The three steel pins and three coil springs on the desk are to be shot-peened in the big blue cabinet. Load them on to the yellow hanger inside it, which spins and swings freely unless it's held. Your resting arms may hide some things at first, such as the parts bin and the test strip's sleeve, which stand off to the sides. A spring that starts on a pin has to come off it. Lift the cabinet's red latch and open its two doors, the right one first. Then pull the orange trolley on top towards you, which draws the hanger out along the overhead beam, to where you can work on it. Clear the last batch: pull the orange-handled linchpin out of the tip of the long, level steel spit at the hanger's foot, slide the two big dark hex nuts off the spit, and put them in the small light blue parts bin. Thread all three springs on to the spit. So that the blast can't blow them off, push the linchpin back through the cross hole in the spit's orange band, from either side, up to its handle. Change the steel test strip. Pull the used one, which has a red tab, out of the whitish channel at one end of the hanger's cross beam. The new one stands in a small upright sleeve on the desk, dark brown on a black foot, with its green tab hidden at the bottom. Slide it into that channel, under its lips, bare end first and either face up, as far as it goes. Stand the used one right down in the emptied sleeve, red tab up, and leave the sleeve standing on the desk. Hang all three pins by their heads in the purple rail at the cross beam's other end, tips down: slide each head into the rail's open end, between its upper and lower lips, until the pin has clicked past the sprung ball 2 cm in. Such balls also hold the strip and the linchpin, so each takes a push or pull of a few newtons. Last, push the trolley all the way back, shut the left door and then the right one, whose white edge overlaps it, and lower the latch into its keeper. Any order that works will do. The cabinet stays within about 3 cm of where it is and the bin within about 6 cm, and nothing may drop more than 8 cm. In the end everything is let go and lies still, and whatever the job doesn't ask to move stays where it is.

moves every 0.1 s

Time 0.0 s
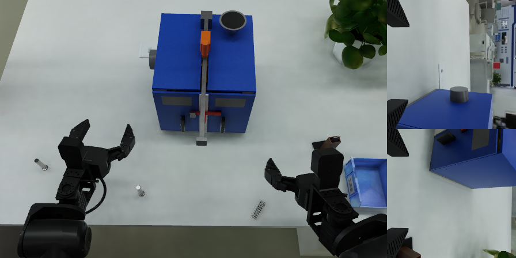C563 R563690327489561579599502513108e579680206 L445693357513530595599501486108e433685211

R485498503504500501460 L512496495496503501460
R471496506509500501460 L525492490492505502460
R460500504509499502460 L532485489492506502460
R460503503508498501460e509497485 L533485488492507502460e482495516
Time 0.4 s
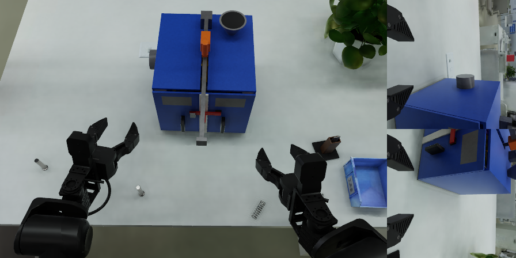C563 R552687330489550586599501512067e578680202 L454691352518541589598501480068e432684214

R460501504509498501466e512497490 L532485488491507502462e481494520
R462502504509498501476 L529486489492507504472
R460502504509499501488 L532484489492507503484
R460502504509499501500 L532486488491506502494
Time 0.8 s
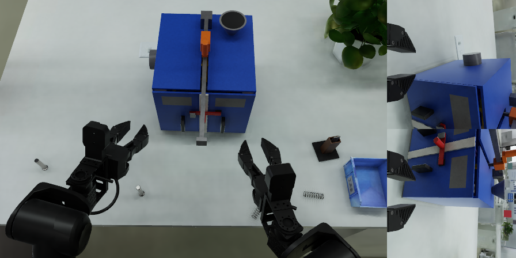C563 R538686334488536592599500513040e580680199 L465688347524554581596502471036e428682224

R459501504509498502500e501500506 L532484490492506502500
R461500505509499502500e502500511 L532485490492507502500e503490536
R462500506509499501500 L532485489492507502500e477479541
R463500505509498501500 L523487492493505503500
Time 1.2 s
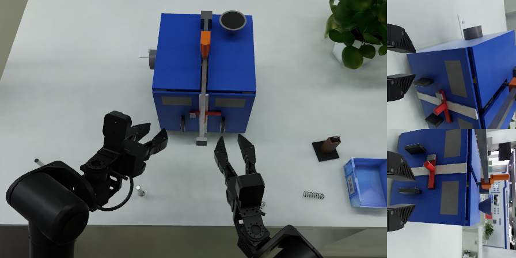C563 R524684336487522597599500514039e579680202 L478683342529563572593500462035e428678237

R475501503505499501500 L513493493493503502500e473478530
R481501503504499500500e501500514 L506494496495502502500e478482521
R482498504505500500500e504499516 L500496500e483488511
R482500503504499500500 L499500502
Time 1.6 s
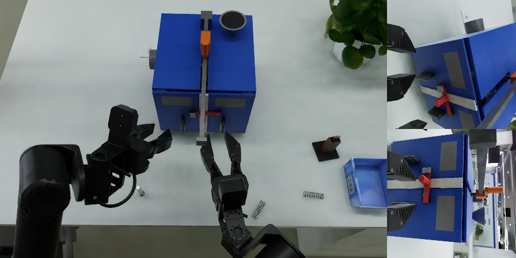C563 R517684338487516598599500514039e577681206 L480681340529567568592500460035e421672244

R484499502504499500500
R488499502503500500500 Le485494499
R489501501502500501500e503499512 Le480491500
R491500501502499501500e506498514
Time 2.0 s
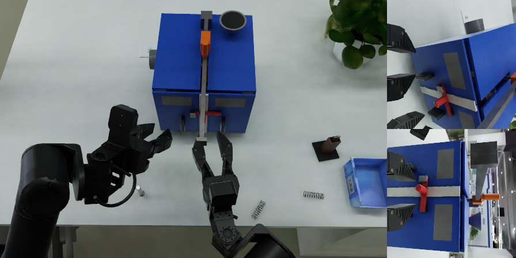C563 R512683339486511598599501514039e576681209 L480681340529567568592500460035e416670244

R491500502502499499500
R492499502502500500500 Le485492500
R491499501 Le481489500
R495501501e504499508
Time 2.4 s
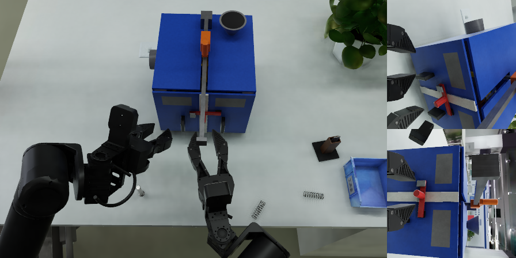C563 R509683339486509599599500514039e576681212 L480681340529567568592500460035e412667244

R498500500e506498507
hold
hold
hold
R498501511501499500500
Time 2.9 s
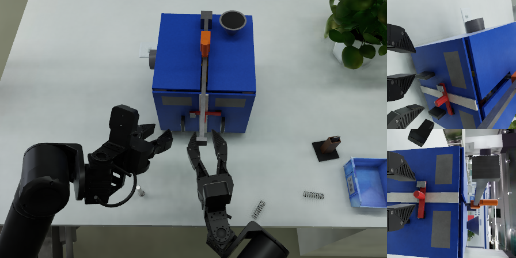C563 R508683340485509599599500515039e577680214 L480681340529567568592500460035e411667244

R497502523
R499503530
R500501531e496495528
R500500519e500496520
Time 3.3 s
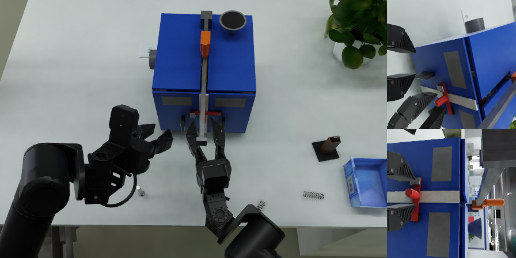C563 R508684350485508599599500515039e575679221 L480681340529567568592500460035e411667244

R500498507
hold
hold
R500501500501500499475
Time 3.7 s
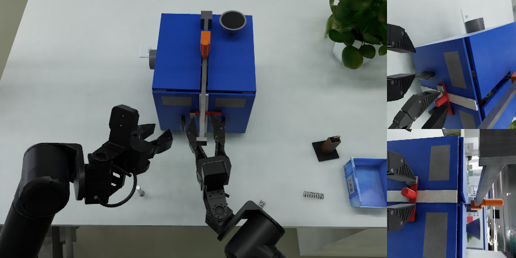C563 R508684351485508599599500515037e575679223 L480681340529567568592500460035e411667244

R500501500501500499475
R500502500500500500481
R500501500500500500493
hold
